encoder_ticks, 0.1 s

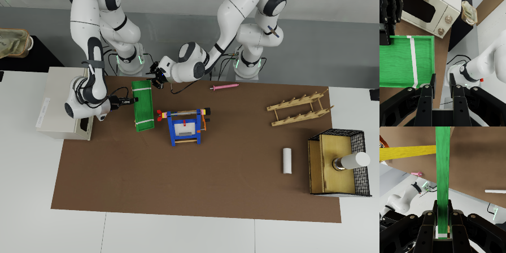R joints -16 -3 9 -123 36 84 -9, 394 -262 216, -41 65 -64, -25 -76 -60, 17. L joints -8 -5 -48 -122 -65 134 59, 283 -191 263, -21 -75 -62, -88 -13 45, 25. Camera 875 42 1449, -27 -1 -96, -4 100 0
1867,2014,2148,644,2462,3004,1944,17,1952,1995,1505,657,1311,3578,2714,25

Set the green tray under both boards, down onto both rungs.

1865,1981,2145,605,2461,3003,1905,0,1952,1995,1505,657,1311,3578,2714,25
